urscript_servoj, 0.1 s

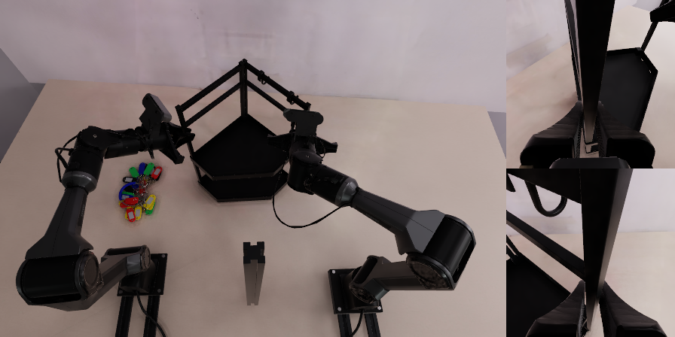R joints 48 80 -59 -61 53 86, 325 -113 270, 84 -5 -55, -6 -100 -1, 14. L joints 8 63 -50 -56 58 79, 292 174 274, 54 -65 -54, -77 -64 0, 11. Camera -162 -24 911, 50 3 -87, 8 -100 1
servoj([0.8316, 1.3927, -1.0290, -1.0652, 0.9277, 1.4980]) # right
rq_move(220) # right
servoj([0.1314, 1.0931, -0.8757, -0.9773, 1.0128, 1.3854]) # left
rq_move(226) # left

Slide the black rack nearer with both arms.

servoj([0.8441, 1.3830, -1.0230, -1.0828, 0.9445, 1.5039]) # right
rq_move(121) # right
servoj([0.1464, 1.0791, -0.8588, -0.9960, 1.0396, 1.3949]) # left
rq_move(126) # left
